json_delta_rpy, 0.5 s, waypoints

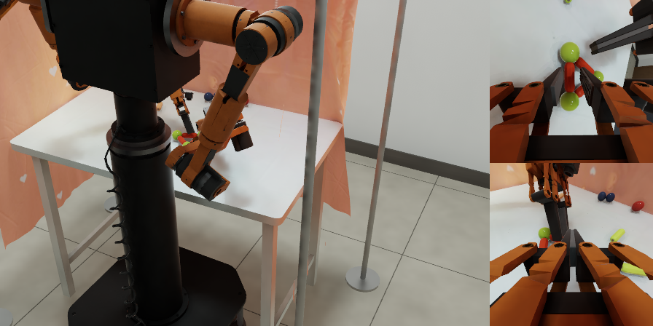R 400 66 67, 53 67 -52, 79 -62 0, 0. L 408 116 36, -29 -56 -78, -74 -38 55, 27. Camera -1054 -867 1056, 74 39 -55, 47 -88 0

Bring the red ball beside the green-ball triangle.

{"right": {"position": {"x": 0.1, "y": 0.0, "z": 0.1}}, "left": {"position": {"x": 5.6, "y": 10.7, "z": 63.7}, "rotation": {"roll": 0.0, "pitch": -0.1, "yaw": 0.4}, "grip": 0.38}}
